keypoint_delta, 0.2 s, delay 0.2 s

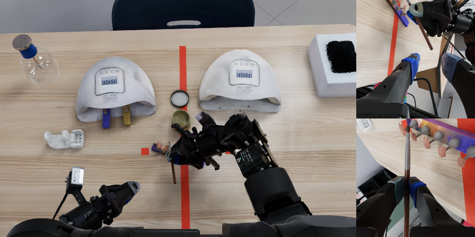R -41 801 258, -79 61 -7, 59 72 -37, 4. L -110 722 166, 70 40 59, 41 -90 13, 27. Camera 867, -2 91 41, 100 3 0

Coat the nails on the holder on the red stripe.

R495503490502503498497496501 L500500500502496501498504500
